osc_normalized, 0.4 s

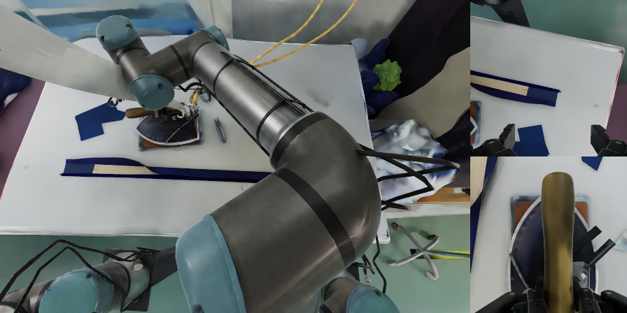R 516 234 111, 0 -1 -100, 98 18 0, 34. L 329 579 316, -1 0 -100, -23 97 0, 88. Camera 158 -28 746, 32 3 -95, 6 -100 -2

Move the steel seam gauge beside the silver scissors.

[0.001, 0.000, -0.015, 0.000, 0.000, 0.000, 0.84, 0.000, 0.000, 0.000, 0.000, 0.000, 0.000, -1.00]
